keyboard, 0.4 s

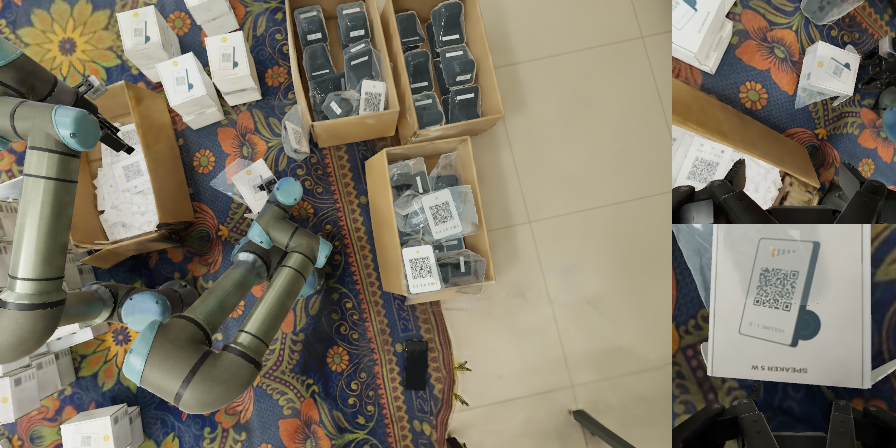R -214 1185 132, -28 96 -5, 80 26 53, 55. L -561 876 278, 21 95 -23, 67 -31 -67, 88. Camera 1240, 0 100 7, 100 0 0

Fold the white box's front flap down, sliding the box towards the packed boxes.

R> a2 f1 w3 i1 L> x1
